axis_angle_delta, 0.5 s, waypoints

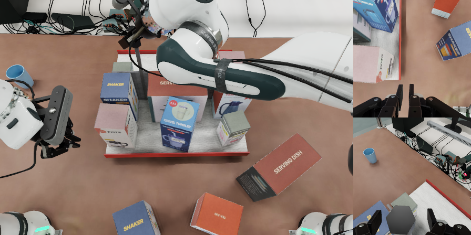R 556 142 417, 43 52 -74, 77 -64 0, 76. L 224 276 362, 0 -28 -96, -100 -2 0, 14. Camera 23 10 926, 44 -1 -90, 0 -100 2

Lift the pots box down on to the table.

right position: -3.6 -3.0 5.6; rotation: -0.37 0.28 0.89 2.1; gripper: 7.5
left position: 0.8 0.1 1.8; rotation: 0.98 -0.03 -0.21 0.5; gripper: 1.4
